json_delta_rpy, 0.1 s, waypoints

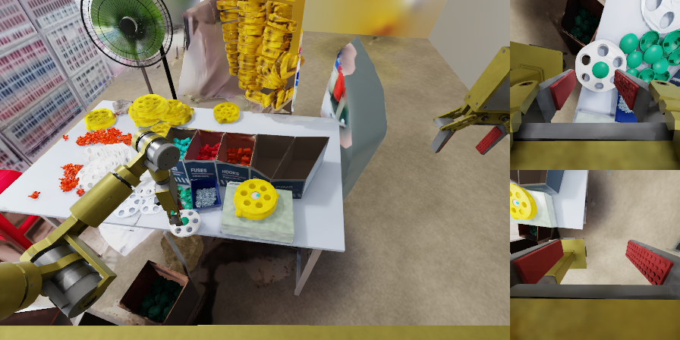R 425 -425 477, -1 1 -100, -4 -100 -1, 83. L 500 260 83, 0 -1 -100, 98 19 -1, 56. Base. Camera 60 0 831, 66 0 -75, 0 -100 1

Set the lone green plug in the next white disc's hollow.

{"done": true}
